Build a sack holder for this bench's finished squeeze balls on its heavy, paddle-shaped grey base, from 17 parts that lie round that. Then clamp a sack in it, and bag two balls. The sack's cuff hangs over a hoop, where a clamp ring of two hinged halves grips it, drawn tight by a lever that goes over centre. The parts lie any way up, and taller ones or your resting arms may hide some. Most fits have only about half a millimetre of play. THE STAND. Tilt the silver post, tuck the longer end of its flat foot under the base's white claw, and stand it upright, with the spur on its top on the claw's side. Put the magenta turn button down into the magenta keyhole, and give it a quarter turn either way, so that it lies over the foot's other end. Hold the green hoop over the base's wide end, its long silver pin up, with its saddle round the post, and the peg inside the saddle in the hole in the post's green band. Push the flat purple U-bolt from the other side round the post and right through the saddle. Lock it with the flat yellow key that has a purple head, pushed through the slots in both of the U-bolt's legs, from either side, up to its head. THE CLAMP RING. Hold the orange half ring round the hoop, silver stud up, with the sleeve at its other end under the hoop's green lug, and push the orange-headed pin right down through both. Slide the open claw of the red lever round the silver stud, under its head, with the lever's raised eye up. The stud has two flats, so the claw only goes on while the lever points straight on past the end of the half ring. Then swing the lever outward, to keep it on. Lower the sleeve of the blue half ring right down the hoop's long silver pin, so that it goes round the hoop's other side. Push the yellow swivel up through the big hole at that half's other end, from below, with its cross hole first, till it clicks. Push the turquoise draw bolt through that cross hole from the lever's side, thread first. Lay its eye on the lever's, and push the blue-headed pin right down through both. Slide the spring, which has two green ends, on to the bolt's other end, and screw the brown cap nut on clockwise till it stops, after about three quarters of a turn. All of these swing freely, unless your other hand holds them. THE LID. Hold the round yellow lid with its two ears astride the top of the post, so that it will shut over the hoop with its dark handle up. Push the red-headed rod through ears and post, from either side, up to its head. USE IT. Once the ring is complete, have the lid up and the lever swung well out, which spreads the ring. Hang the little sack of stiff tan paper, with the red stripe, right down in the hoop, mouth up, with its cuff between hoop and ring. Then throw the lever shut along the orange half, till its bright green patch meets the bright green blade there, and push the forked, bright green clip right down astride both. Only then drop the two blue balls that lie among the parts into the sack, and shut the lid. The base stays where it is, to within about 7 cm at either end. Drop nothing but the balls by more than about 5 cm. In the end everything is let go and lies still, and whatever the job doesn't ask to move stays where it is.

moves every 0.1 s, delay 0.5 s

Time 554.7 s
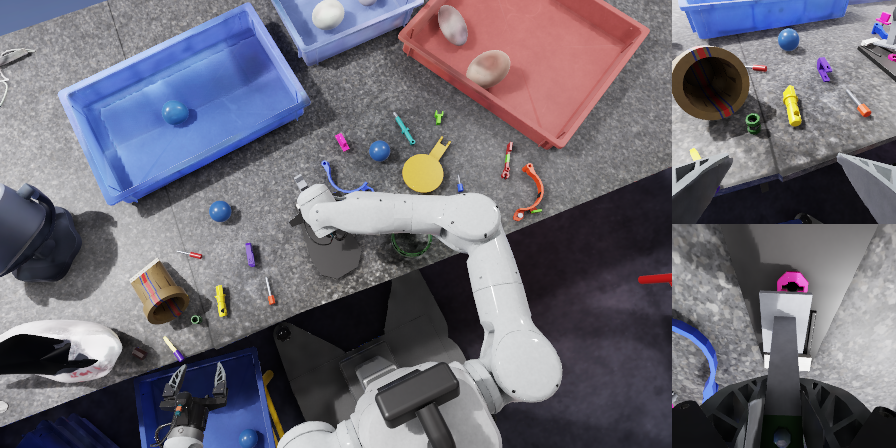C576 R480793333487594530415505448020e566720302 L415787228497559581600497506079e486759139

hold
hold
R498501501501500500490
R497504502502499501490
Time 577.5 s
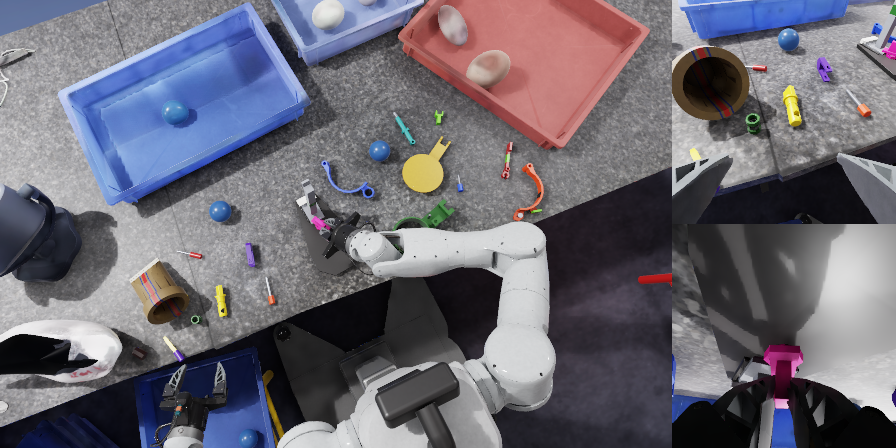C576 R486807324448569549433503425011e598746291 L415787228497559581600497506079e486759139

R497501496
hold
hold
hold
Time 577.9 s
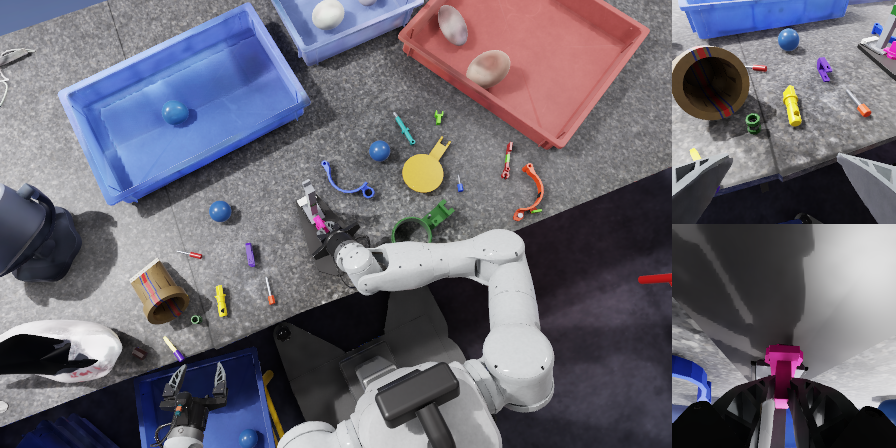C576 R487806323461569561417503444011e591752289 L415787228497559581600497506079e486759139

R500500500
hold
R500500500500500500514
R500499500500500500511
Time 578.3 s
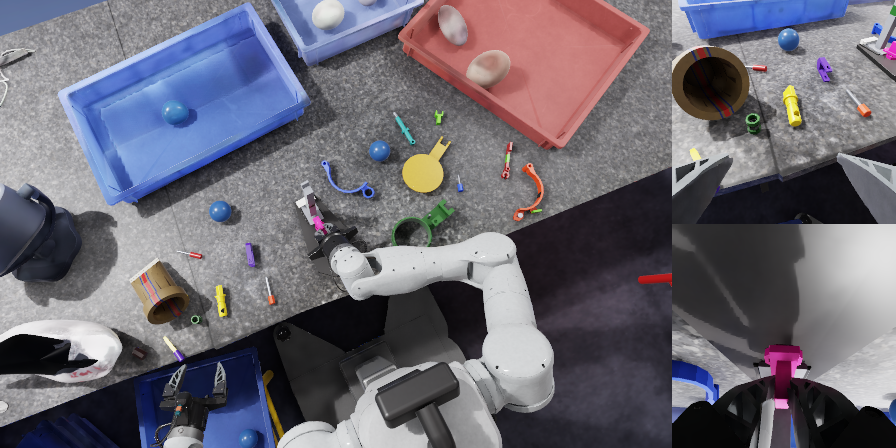C576 R486807323464569562414501448011e588754288 L415787228497559581600497506079e486759139

R500499500500500500507
hold
hold
hold
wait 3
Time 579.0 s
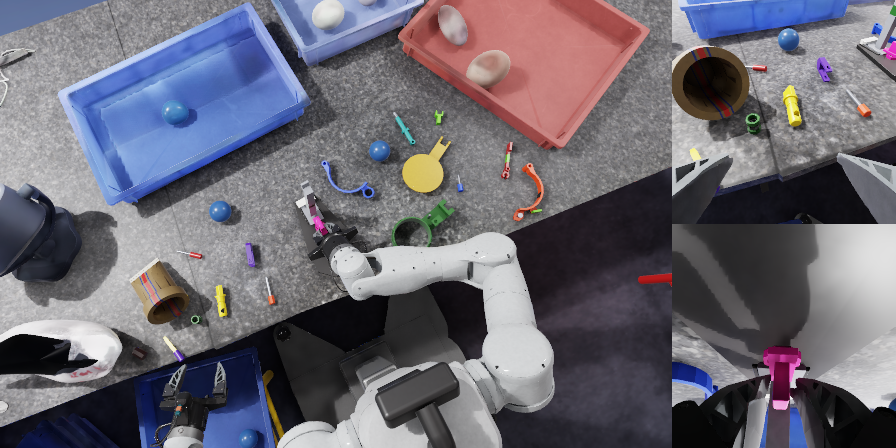C576 R486807322464569562414501448021e588754288 L415787228497559581600497506079e486759139

hold
R502496497 L501500502500502501460
R504491493 L501500504500503503460
R505490491 L501501505499504503467
R505490491 L501501505499504503486
R505491491 L501501505500504503495
R505491490 L501501505500504503500
R506491490500499499500 L501501505500504503500e493495496
R505493491 L501500504500504503500e494495496
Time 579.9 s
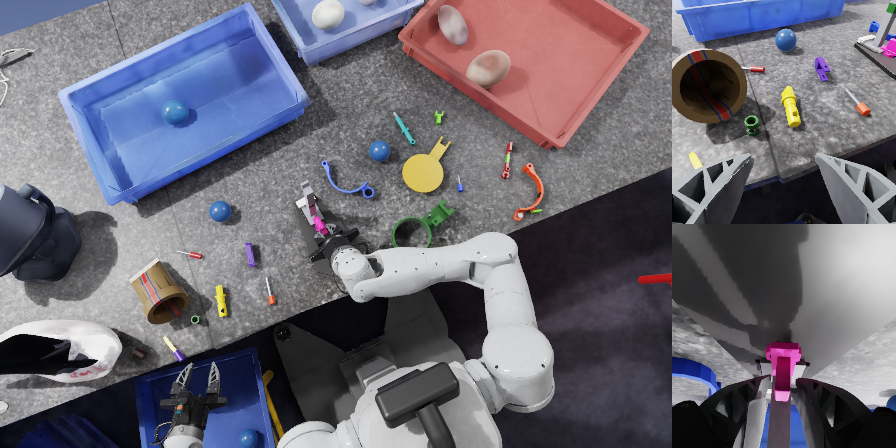C576 R487804320464569562414501448021e589754288 L415787230498559580600500502037e485759139

R508496496499496497540 L503502505499506504500
R512498500498492494540 L503502509499508506500
R514497504499491494528 L504502511499509507500
R509497503500494496508 L503502507499506505500
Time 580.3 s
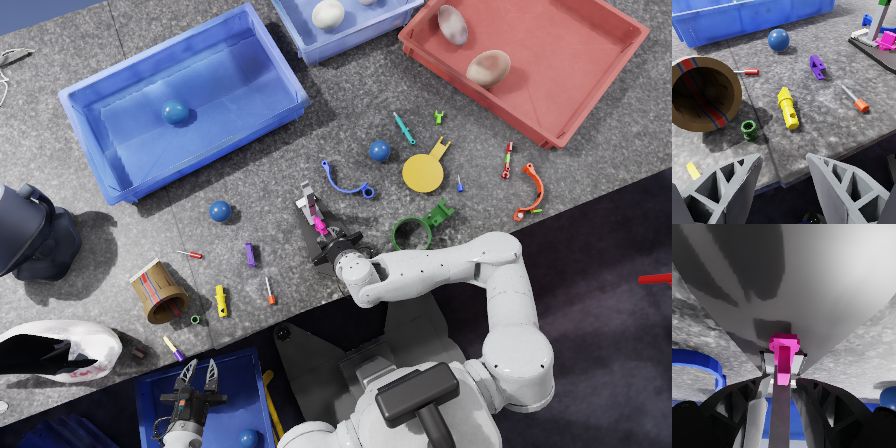C576 R489800317464569562414502448021e591753288 L415787231499559581600505497033e483759139

R510498502500494495500 L502501507499506505500
R512498501499492494500 L502501510499509506500
R515497504499492493500 L503501512499510507500
R510498503499494495500 L502501507500506505500
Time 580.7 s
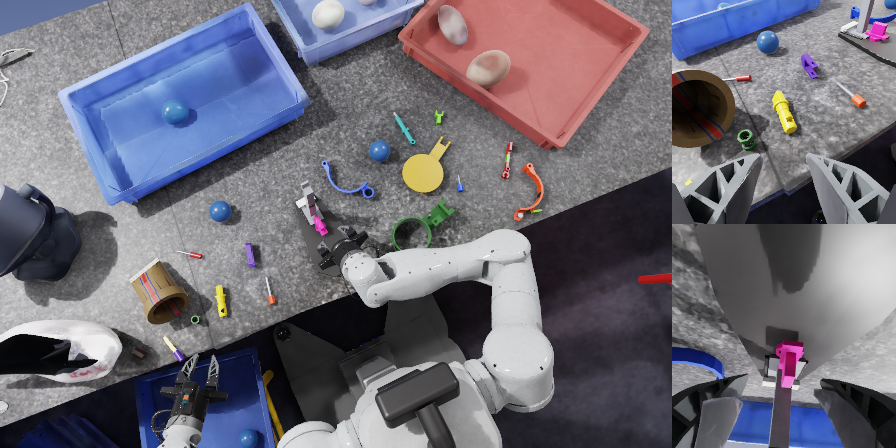C576 R494799316463573557420507440061e596750289 L417788235503560580598513486033e479757138

R509498502499494496500 L502501507500506505500
R512499501499492494500 L502502509499508506500e487495499
R515498503499491493500 L503501512499509507500
R510498502500494495500 L502502507499506505500
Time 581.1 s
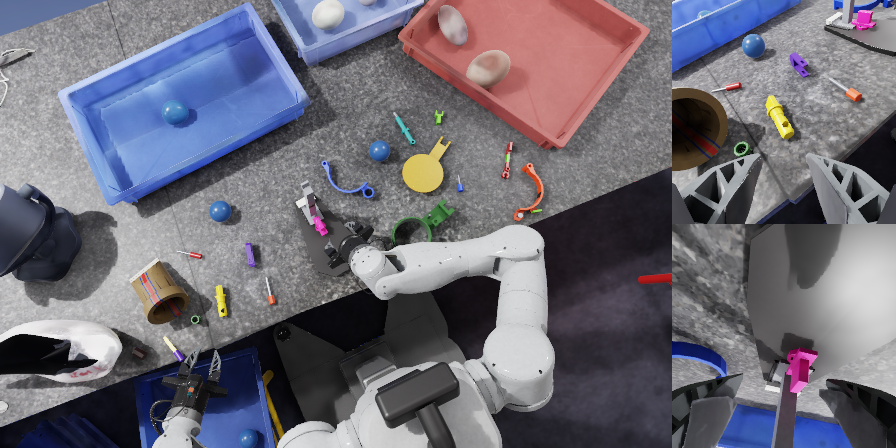C576 R498798316464576553427512433062e600746291 L417788238506562579595520477033e476757138

R510498503500495495500 L502502507499507505500
R512499500499492494500 L502501510499508507500
R515497503499491493500 L503501511499509507500
R511498503499494495500 L503501508500507504500
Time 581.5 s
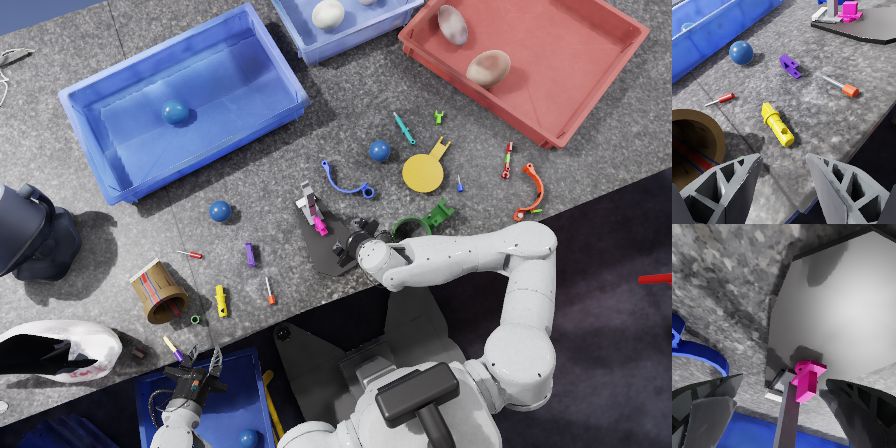C576 R503798316465581547438517423062e605741292 L418789242510563577589529465033e471755138

R510498503499495496500e506481505 L502501508500507505500
R512499501499492494500e506477506 L502502509499508507500
R515497505500491493500 L503501511499509507500
R510497504500494495500 L502501508500506505500
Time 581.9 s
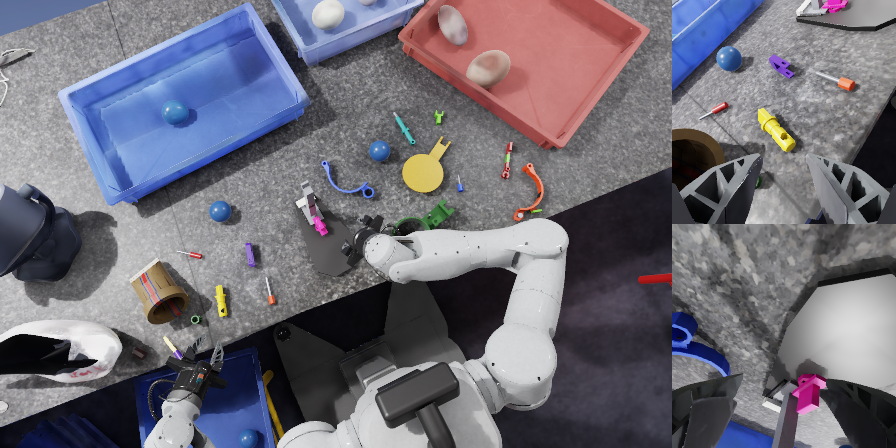C576 R508798317467585542448521417062e609736292 L420789245512565575582536456033e466754139

R511498503500495495500 L501501508500506505500
R513499502499492494500e504478504 L502501509499508506500
R515498503499491493500e504474504 L503501511499509507500
R511496506501494495500 L502501508499507505500
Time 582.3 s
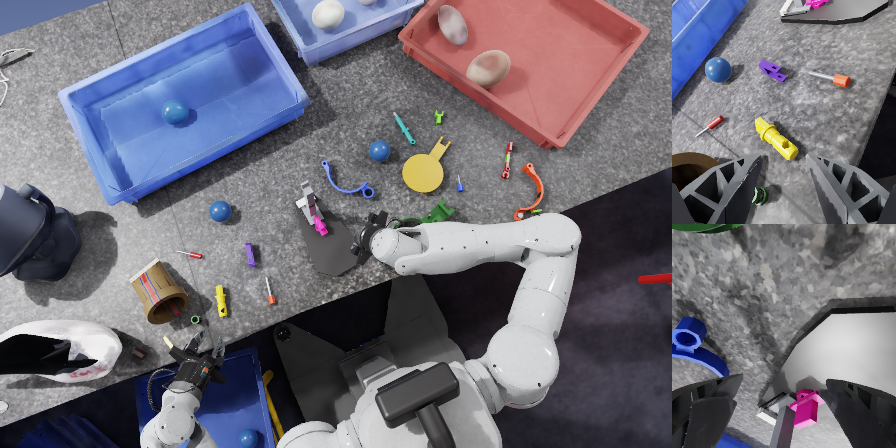C576 R513797317470588537460523412062e611729293 L421790249515567573573542446033e462753140

R510497505500495495500 L502501508499507505500
R514500503499493493500 L502501509499508507500
R516497507500492493500 L503501511500509507500
R512497506500494495500 L502501508500506505500
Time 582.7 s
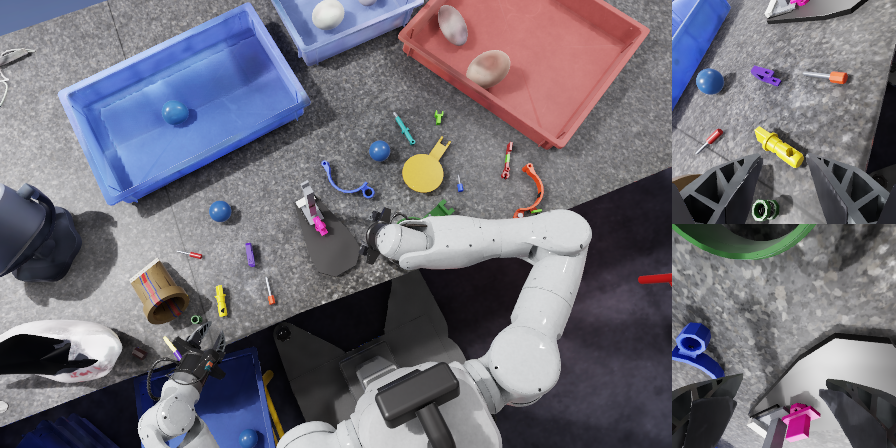C576 R518797317474591532472524407062e613723294 L421790252517569571563548439033e457752142

R511497506500494495500e497475502 L501501507499506505500
R514498504500492493500e496473502 L503501509499508506500
R515496506500492492500 L503501511499509507500
R510497505500495495500 L502501508500507505500
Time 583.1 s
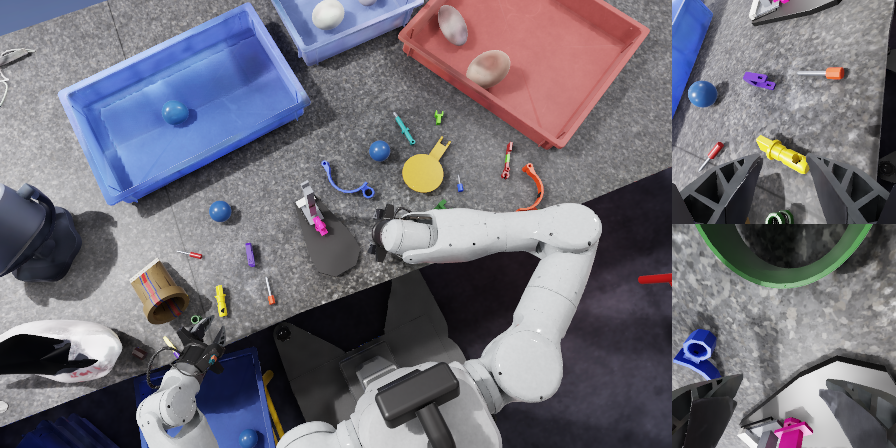C576 R522797317477593528482525405062e614715295 L422790255518571568553551433033e453751144

R511498505500494495500 L501501508500507505500
R514499502499492494500e493474499 L501502509499508506500
R515498504500492493500e490469499 L503501511499509507500
R511496506501494494500 L502501508499506505500
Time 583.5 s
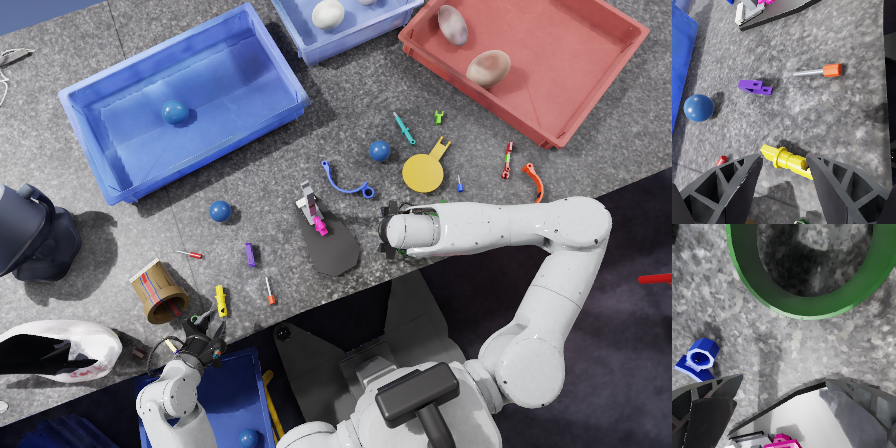C576 R528796318484596524497524403062e613704296 L423791259519573565540555426033e448749146

R511497505500494495500 L502501508499506505500
R513498504499492494500 L502501510500508507500
R515498504499492493500e484470497 L503501511500509507500
R510498504500494495500e483471497 L502501507499507505500
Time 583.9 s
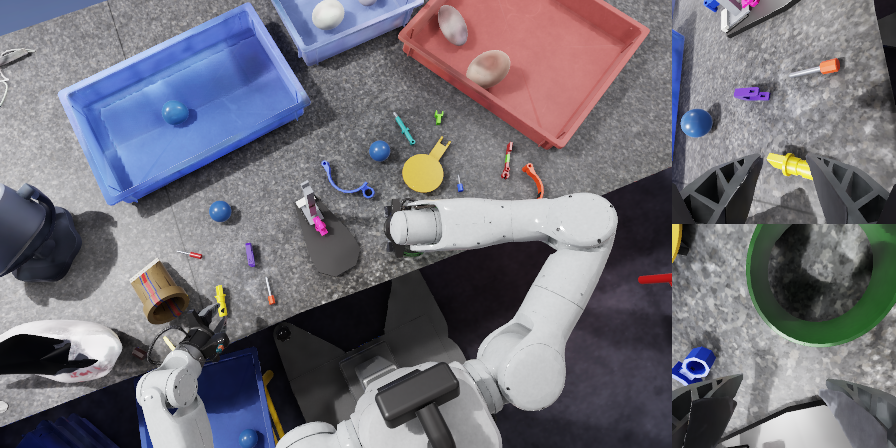C576 R533796318489597521509522403062e611697295 L424791263520575562527557422032e443746149

R513497506501494494500 L501501507499507505500
R514498504500492493500 L502501509499508507500
R515498504499491493500 L502501511499509507500
R511498504500494495500e485481496 L502501508500507505500
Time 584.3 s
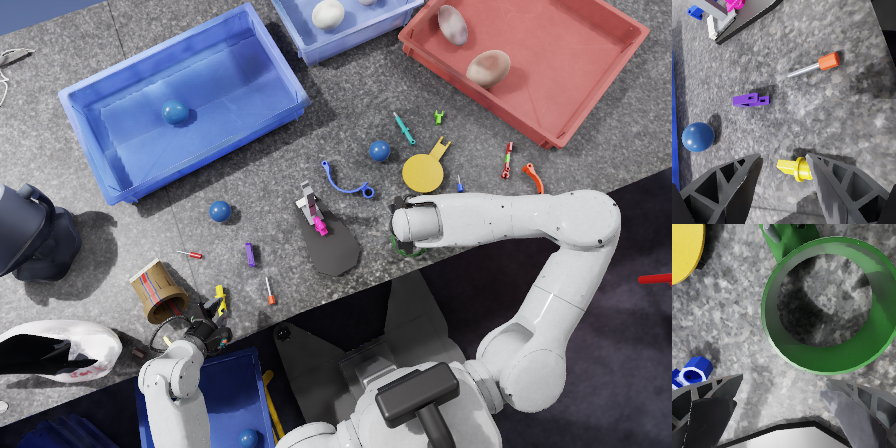C576 R538796318494598518521519404062e608689295 L425792267520578560513558420032e438743152

R512498504500494495500e484480495 L501501507499506505500
R514497504500492493500 L503501509499508506500
R516497504499492492500 L502500511500509508500
R511498504499494495500 L501501508499507505500
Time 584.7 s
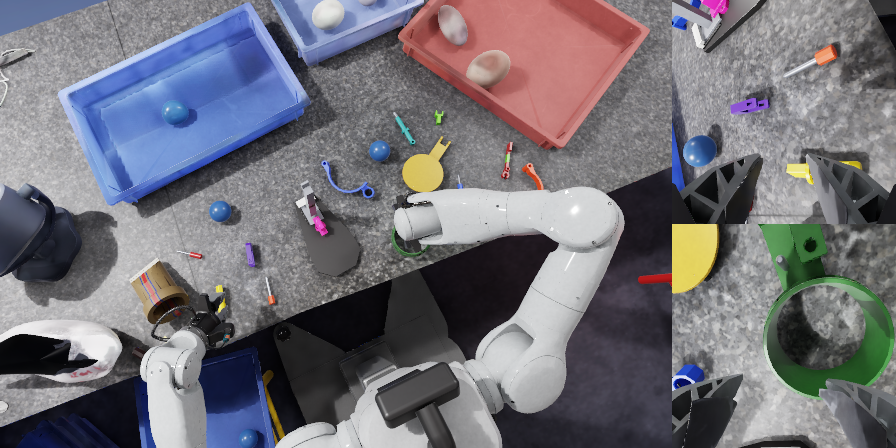C576 R542795319501598518532517407062e603681294 L426792269520580557501558418032e434741155

R511498504500494495500 L502501508499507505500
R514498503500492493500 L502501509499508507500
R515498503499491493500 L503501510499509507500
R511499502499493495500 L502500508500506505500
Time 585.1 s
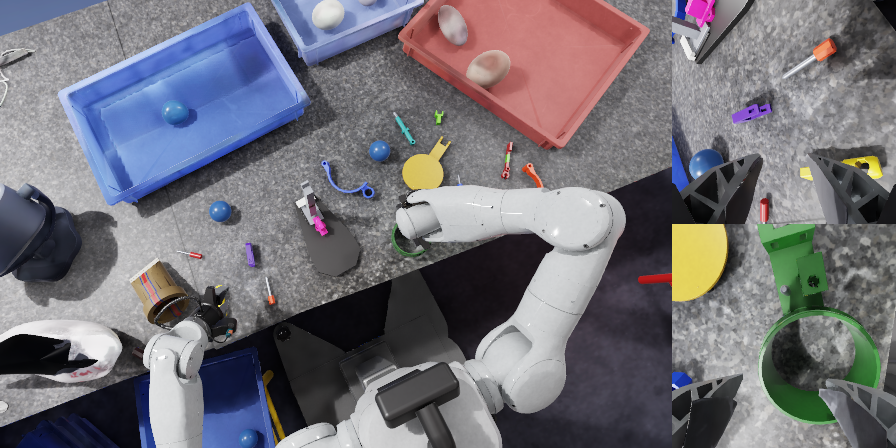C576 R548794320508598516545511411062e598675292 L427793274518582554485557419032e430737160

R510502504500495496500 L502500509500506504500
R511506504500495495500 L503501509499507505500
R513508503499495495500 L502500511500507506500
R512509502498495495500 L502500510500507506500
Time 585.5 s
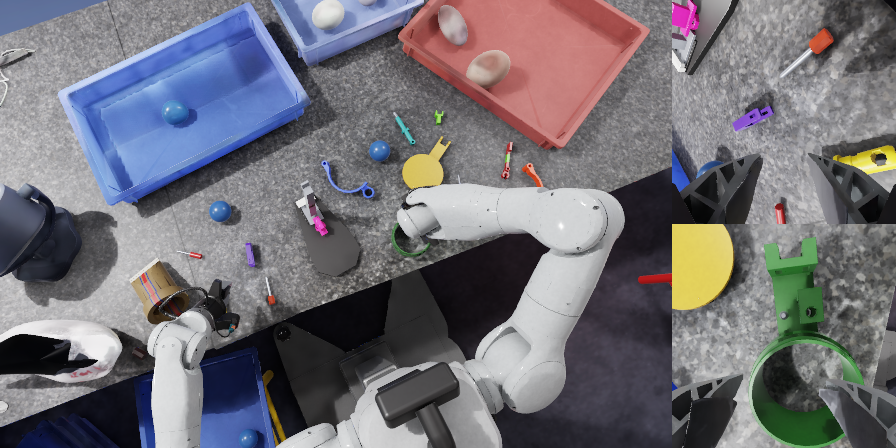C576 R553794320515598517555506417062e594672291 L428793277517585550471553420032e427736165

R508505501499497497500 L503500511499509507500
R503502501 L503500514499511508500
L503500513500510507500
L503500512500509507500
